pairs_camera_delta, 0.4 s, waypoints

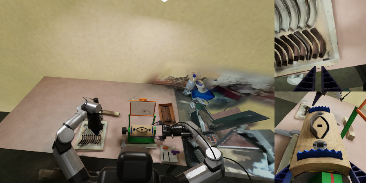R 117 311 1004, -97 9 23, 2 -90 45, 84. L -324 349 1021, 1 85 52, 98 11 -19, 11. Camera 1077, 3 -70 -71

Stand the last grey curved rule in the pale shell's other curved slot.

R: position x=+0 y=+0 z=+0 rotation rx=+0.0 ry=+0.0 rz=+0.1 grip=-24 | L: position x=-21 y=+8 z=+12 rotation rx=-4.4 ry=-11.1 rz=-3.4 grip=-1
